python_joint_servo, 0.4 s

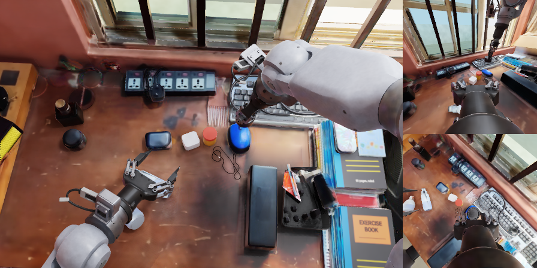R joints -114 -80 54 88 126 -34 -18, 542 -87 139, 14 16 -98, 74 -67 0, 52. L joints 90 -55 -24 -136 -27 35 -2, 407 116 135, 79 -43 -44, -47 -88 1, 84. Camera 124 6 989, 39 2 -92, 6 -100 0
right.servo_j([-1.981, -1.394, 0.941, 1.536, 2.203, -0.601, -0.320])
right.gripper.move(0.052)
left.servo_j([1.564, -0.966, -0.426, -2.378, -0.475, 0.610, -0.042])
left.gripper.move(0.084)

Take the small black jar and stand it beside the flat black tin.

right.gripper.move(0.038)
left.servo_j([1.379, -0.973, -0.236, -2.314, -0.475, 0.611, -0.120])
left.gripper.move(0.079)
